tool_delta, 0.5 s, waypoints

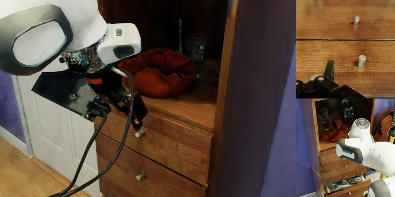R -53 320 536, 25 92 30, -77 0 64, 88. Camera 306, 0 45 90, 100 0 0

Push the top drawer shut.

R508499495500503500500
